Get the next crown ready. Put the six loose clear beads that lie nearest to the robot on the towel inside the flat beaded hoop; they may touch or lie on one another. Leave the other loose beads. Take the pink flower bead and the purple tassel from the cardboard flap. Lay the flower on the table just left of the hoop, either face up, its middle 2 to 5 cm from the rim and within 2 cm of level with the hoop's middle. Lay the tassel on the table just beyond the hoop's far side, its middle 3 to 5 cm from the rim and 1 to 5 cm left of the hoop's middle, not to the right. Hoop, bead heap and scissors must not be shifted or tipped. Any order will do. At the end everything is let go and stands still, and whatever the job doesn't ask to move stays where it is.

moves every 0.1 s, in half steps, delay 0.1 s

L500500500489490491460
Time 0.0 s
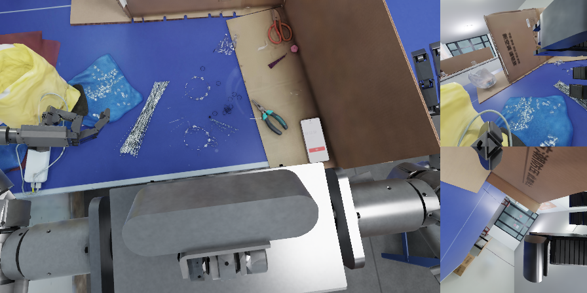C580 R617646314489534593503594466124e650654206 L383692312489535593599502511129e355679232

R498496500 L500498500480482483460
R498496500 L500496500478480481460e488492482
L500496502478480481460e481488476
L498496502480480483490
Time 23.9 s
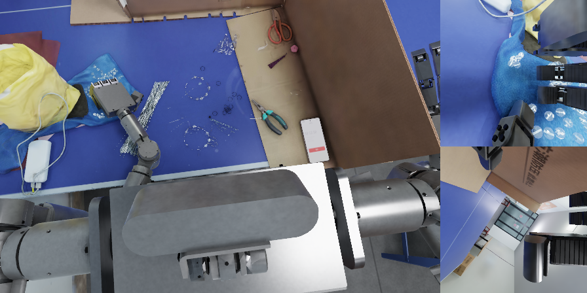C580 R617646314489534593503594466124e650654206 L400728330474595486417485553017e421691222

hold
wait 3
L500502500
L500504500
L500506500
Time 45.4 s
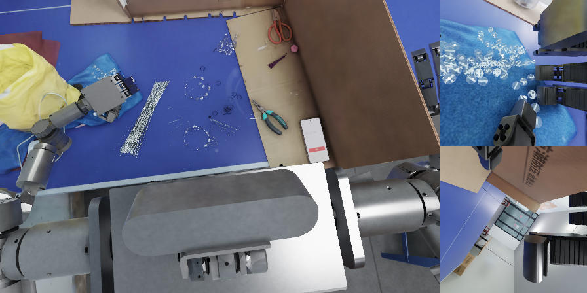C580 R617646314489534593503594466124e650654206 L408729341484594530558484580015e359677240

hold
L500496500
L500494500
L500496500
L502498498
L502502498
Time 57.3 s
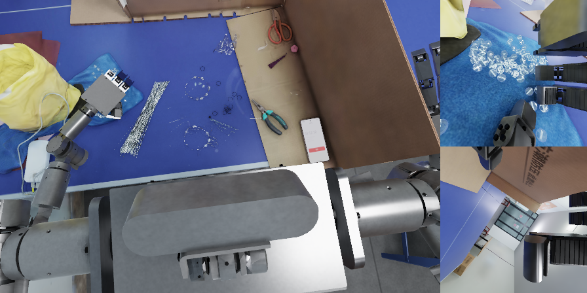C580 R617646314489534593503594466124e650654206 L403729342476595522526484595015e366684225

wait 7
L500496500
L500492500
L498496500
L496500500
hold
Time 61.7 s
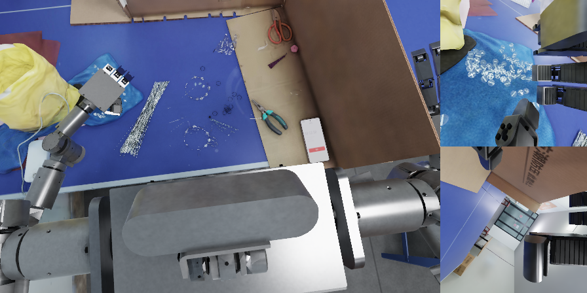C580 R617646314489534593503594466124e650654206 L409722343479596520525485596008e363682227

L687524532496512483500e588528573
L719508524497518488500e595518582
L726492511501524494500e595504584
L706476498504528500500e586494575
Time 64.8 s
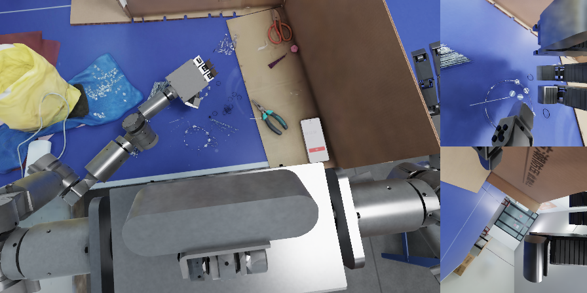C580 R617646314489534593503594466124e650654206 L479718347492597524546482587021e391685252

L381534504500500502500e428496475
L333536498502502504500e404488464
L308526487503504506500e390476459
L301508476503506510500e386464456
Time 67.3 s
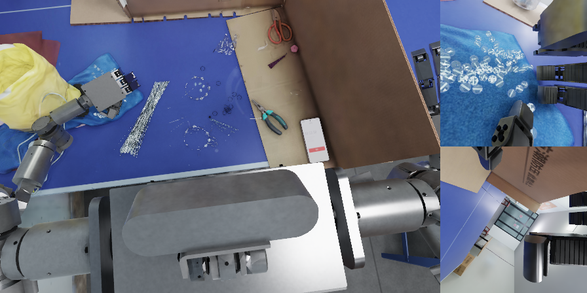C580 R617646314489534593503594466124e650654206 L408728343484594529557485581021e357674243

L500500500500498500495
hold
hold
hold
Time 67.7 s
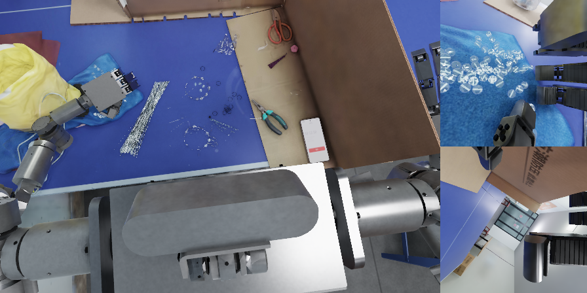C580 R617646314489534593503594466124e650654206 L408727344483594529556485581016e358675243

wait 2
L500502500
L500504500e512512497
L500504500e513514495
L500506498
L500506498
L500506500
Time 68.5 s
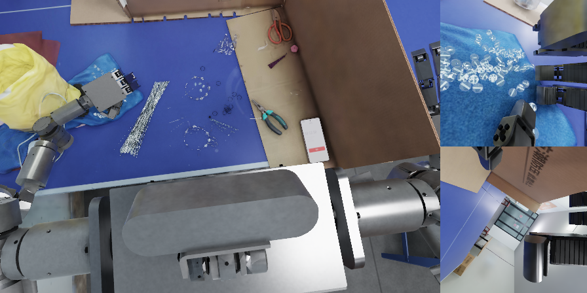C580 R617646314489534593503594466124e650654206 L408728343483594529556485581016e359676242

L500504500
L500504500
L500500500
L500500500
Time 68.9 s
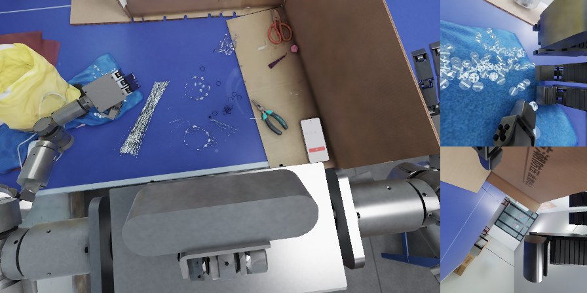C580 R617646314489534593503594466124e650654206 L408729343484594529556484581016e360677242

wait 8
L500496500
L500492500
L498496500
L498500502
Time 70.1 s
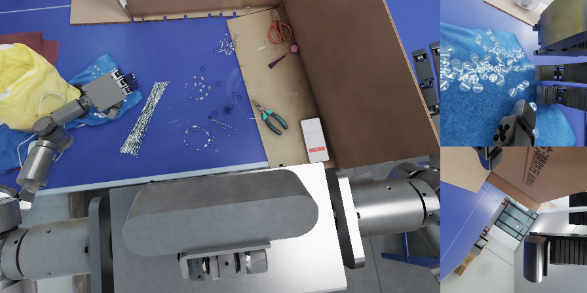C580 R617646314489534593503594466124e650654206 L408728344484594529556484581016e359676242

hold
L500502500
L500504500
L500504500
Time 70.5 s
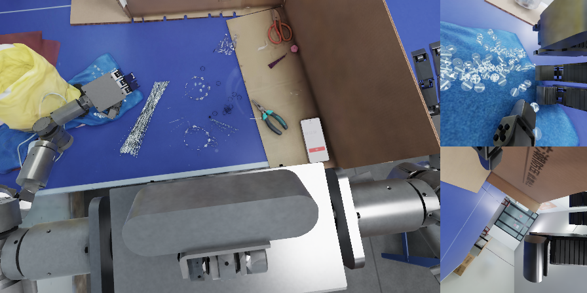C580 R617646314489534593503594466124e650654206 L408729343484594529556485582016e359676242

hold
hold
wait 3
L498504498
L497506494
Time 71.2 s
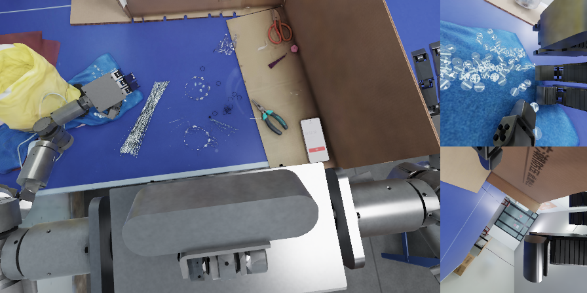C580 R617646314489534593503594466124e650654206 L408729343484594529556484581015e360677242

L497504496500500500492
L498502498500500500492
hold
hold
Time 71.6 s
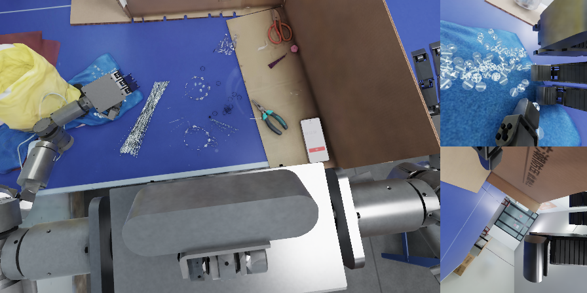C580 R617646314489534593503594466124e650654206 L408729343484594530556484581008e360677242

hold
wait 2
L500490500
L500480500
L500460502
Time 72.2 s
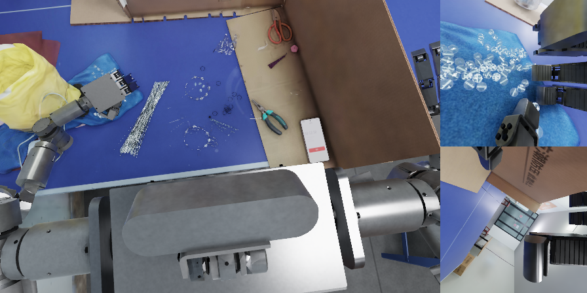C580 R617646314489534593503594466124e650654206 L408728343484594530556484581008e359676242

L500442502
L498466500
L496492500
L498500500
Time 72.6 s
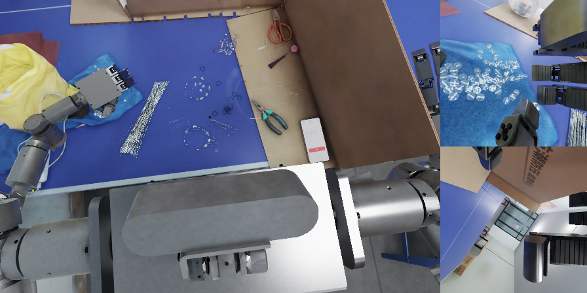C580 R617646314489534593503594466124e650654206 L408720343484594530556484581008e355673240

hold
hold
L513504506500498498500e508506503
L550512520501494494500e529518513
L599520532499490490500e556532523
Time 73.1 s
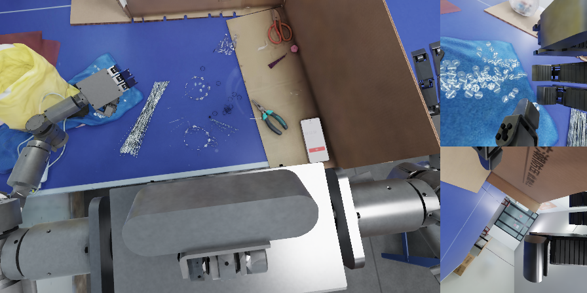C580 R617646314489534593503594466124e650654206 L410722344484594529555484582008e357675241

L643522537498488486500e579540532
L673516533496490485500e594538539
L691504523493492489500e604530541
L694492511495496493500e604520539
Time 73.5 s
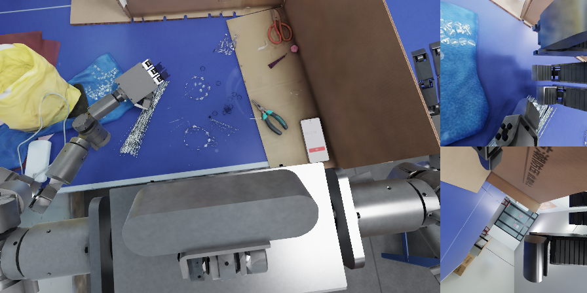C580 R617646314489534593503594466124e650654206 L447726351490596525546482587008e376682248

L676484497e594510535
L638480490498502500500e573502527
L584484492e546500516
L531492496e517500506
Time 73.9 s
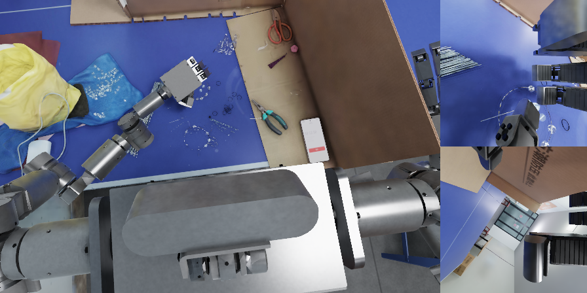C580 R617646314489534593503594466124e650654206 L476723350492597524546482587008e391684254

L506500499
hold
hold
hold
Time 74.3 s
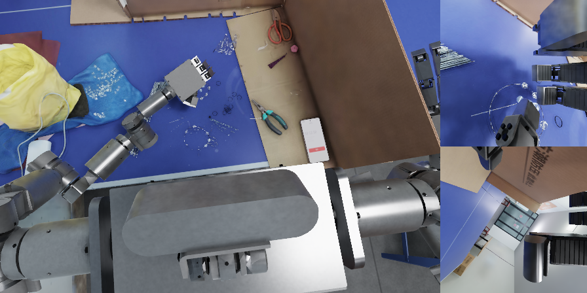C580 R617646314489534593503594466124e650654206 L477723350491597524546483587008e393684254

hold
L500510500
L500520500498502500500
L500520500
L500516502
L500508500500500500509e518508488
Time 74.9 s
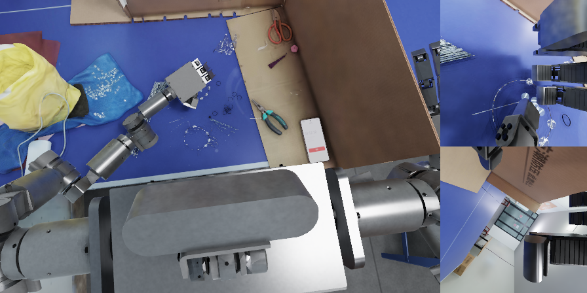C580 R617646314489534593503594466124e650654206 L477727350491597523547484587008e394684255

L500502500500500500509e513508490
hold
hold
hold
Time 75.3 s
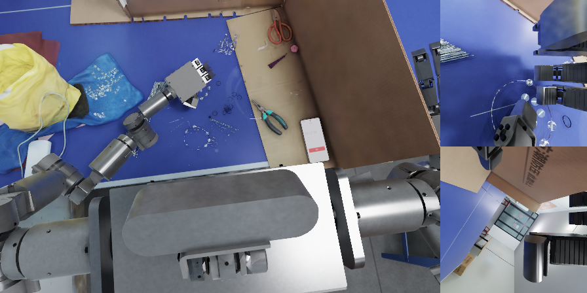C580 R617646314489534593503594466124e650654206 L477727350491597523547483587014e396685254

hold
L500492500
L500486500
L498462502500500500508
L500442500500500500508
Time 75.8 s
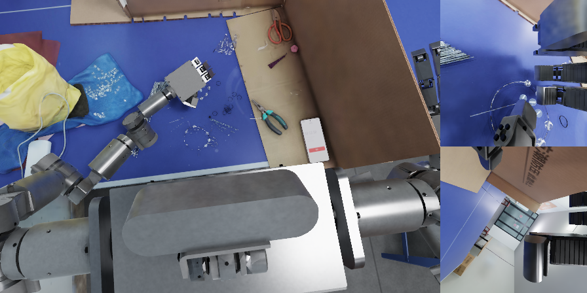C580 R617646314489534593503594466124e650654206 L477724350492597523547483587016e395685254

L500464502
L498494502
hold
hold
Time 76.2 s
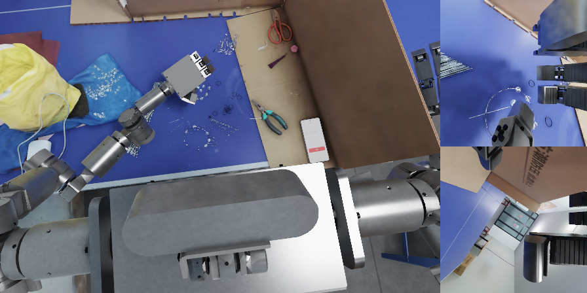C580 R617646314489534593503594466124e650654206 L478717351492597524547483587020e390683255

L482506500498498500500e491502493
L436520498496494498500e469508474
L378532491497490496500e440512448
L331538480497488496500e418508428
L309534465500490500500e405498418
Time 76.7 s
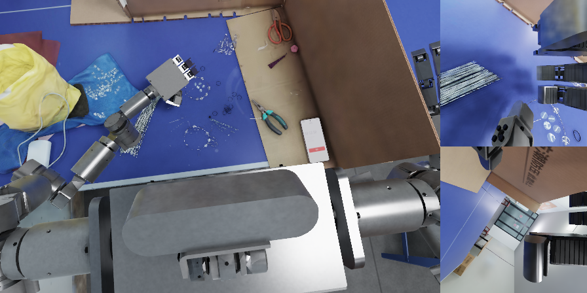C580 R617646314489534593503594466124e650654206 L459723349493597521542484589021e382684248

L309518449503496506500e401484416
L328500439503502510500e407472420
L362490439504508515500e419464436
L403486448504510515500e439466454
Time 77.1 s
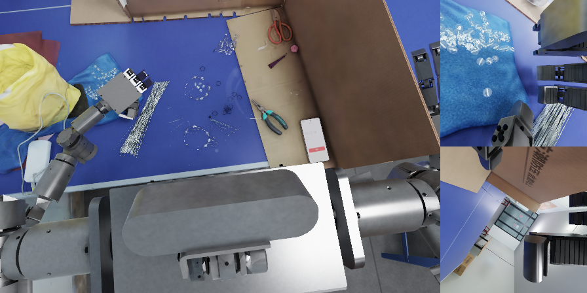C580 R617646314489534593503594466124e650654206 L420724339488597523541484590021e363681232

L448490466501508508500e465476474
L479498487e487490490
hold
hold
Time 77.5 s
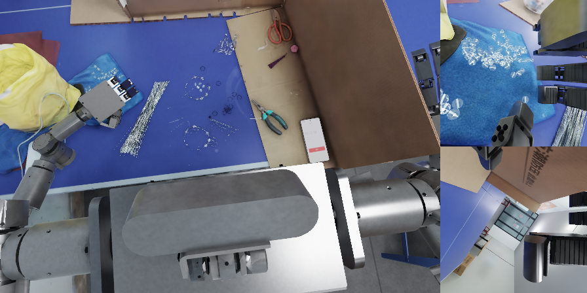C580 R617646314489534593503594466124e650654206 L410722333484596525546485588021e355677226

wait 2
L497510510e509506507
L493532525e523516525
L495534528e525514529
L500514514e512506516
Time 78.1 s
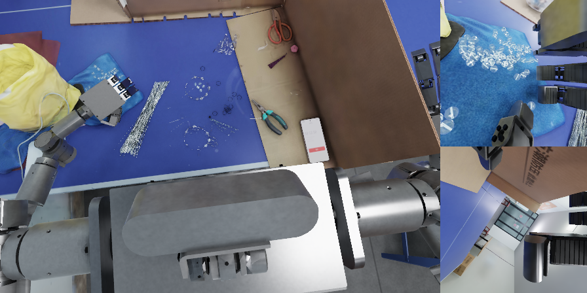C580 R617646314489534593503594466124e650654206 L408727336484596524545485588021e358678229

L500502504
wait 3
L502500500
L504500500502498500500
L502500502502498500495
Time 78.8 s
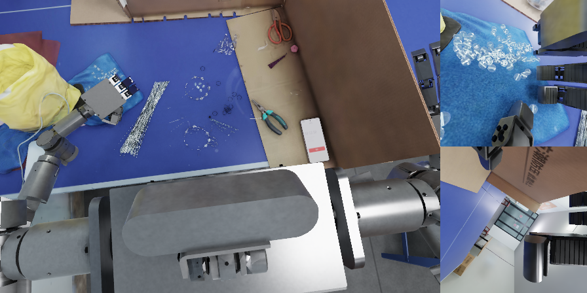C580 R617646314489534593503594466124e650654206 L409728337484595525545484588021e359679230

L502500500500500500495
hold
hold
hold
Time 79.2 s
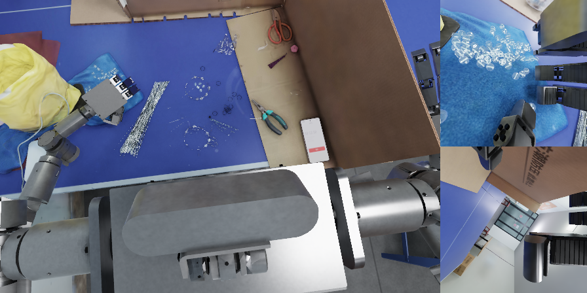C580 R617646314489534593503594466124e650654206 L409728337484596525545484588016e360680230

hold
L500502500
L500504500
L500504500
L500504500
L500504500e512510497
L500506500e514510498
L500506500
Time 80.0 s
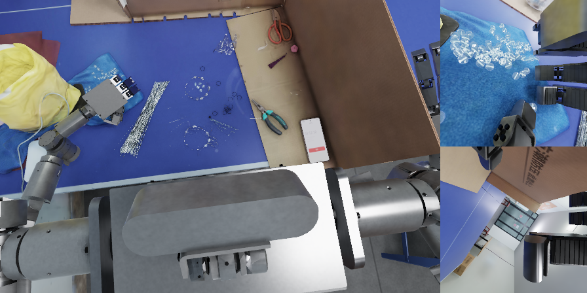C580 R617646314489534593503594466124e650654206 L409729337484595526545484588016e361681230

L500504498
L500500500
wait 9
L500496500
L500492500
L498496500
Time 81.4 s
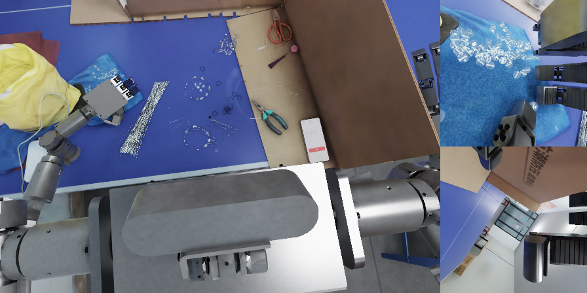C580 R617646314489534593503594466124e650654206 L409729337484595525545484588015e361681230

hold
L498502500
L500504500
L500504500
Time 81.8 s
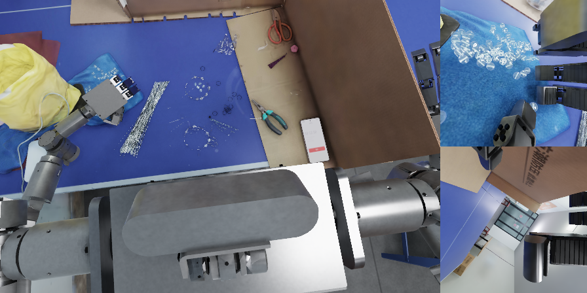C580 R617646314489534593503594466124e650654206 L409729337484595525545484588015e361681230

L500504500
hold
hold
hold
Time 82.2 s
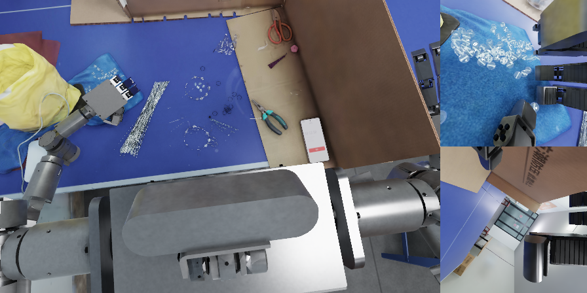C580 R617646314489534593503594466124e650654206 L409729337485595525545484588015e361681230

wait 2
L498504496
L497506494
L498506496500500500492
L500502498500500500493
hold
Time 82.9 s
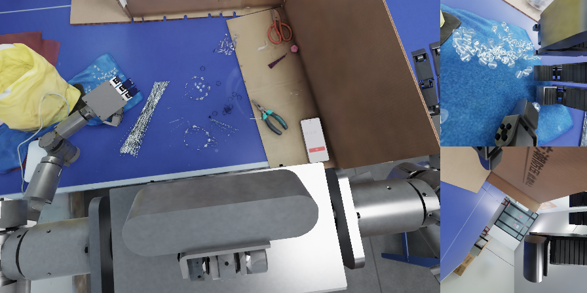C580 R617646314489534593503594466124e650654206 L408730337484595526545483588009e362681230

hold
hold
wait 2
L500490500
L500480500
